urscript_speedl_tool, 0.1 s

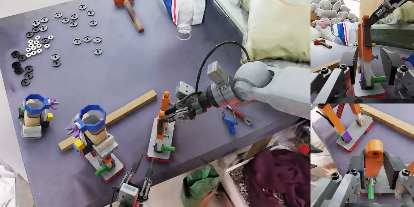R 23 852 504, -79 61 -2, 16 25 96, 26. L -26 890 382, 37 -16 92, 93 1 -37, 33. Camera 1030, 0 84 55, 100 0 0

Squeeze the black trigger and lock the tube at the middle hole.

speedl(in_tool([-0.011, 0.000, 0.014, 0.00, 0.00, 0.00]), a=5) # right
rq_move(223) # right
speedl(in_tool([0.000, 0.000, 0.000, 0.00, 0.00, 0.00]), a=5) # left
rq_move(169) # left
